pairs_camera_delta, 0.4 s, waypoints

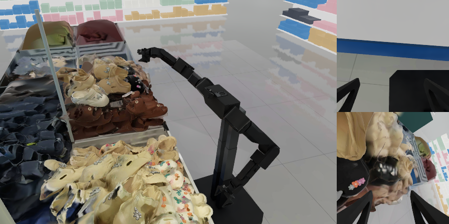R -241 -459 2169, -76 10 64, 1 -99 17, 58. L 352 607 1773, -67 72 18, -35 -51 78, 100. Base. Camera 2191, 0 -84 -55

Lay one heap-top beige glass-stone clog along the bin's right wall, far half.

R: position x=+0 y=+0 z=+0 rotation rx=+0.0 ry=-0.1 rz=+0.0 grip=+2 | L: position x=+0 y=+0 z=+0 rotation rx=-0.1 ry=+0.0 rz=+0.1 grip=-1 | base forward=+17 left=+11 turn_left=+0.5
